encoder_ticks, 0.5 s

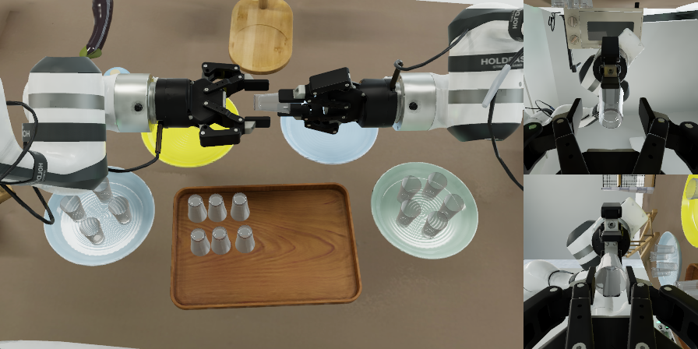R joints 16 16 -1 -127 98 96 -53, 475 -18 193, -9 100 1, -1 0 -100, 33. L joints -24 9 1 -135 -109 104 -34, 474 12 193, 9 -100 0, 100 9 0, 67. Camera -16 3 850, 49 1 -87, 6 -100 2
2226,2227,2032,608,3162,3145,1445,33,1770,2152,2064,517,802,3227,1666,67

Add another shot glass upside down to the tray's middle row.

2226,2227,2032,608,3162,3145,1445,0,1772,2150,2064,514,803,3225,1667,27
